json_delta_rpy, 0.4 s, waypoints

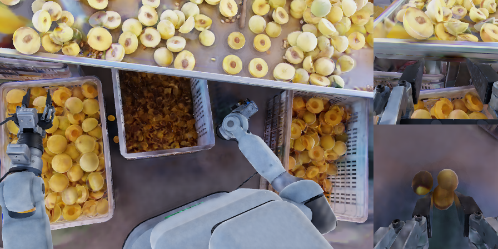R 333 -435 53, 24 -50 -83, -94 -35 -6, 25. L 542 298 507, 88 -31 -35, -34 -94 -1, 50. Camera 210 131 1455, 10 -20 -97, -36 -92 16

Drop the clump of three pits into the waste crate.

{"right": {"position": {"x": -0.1, "y": 53.9, "z": 90.0}, "rotation": {"roll": -1.3, "pitch": -6.3, "yaw": 13.8}, "grip": 0.00}, "left": {"position": {"x": -9.2, "y": -50.2, "z": -60.0}, "rotation": {"roll": 2.6, "pitch": 9.7, "yaw": -5.2}, "grip": 0.02}}
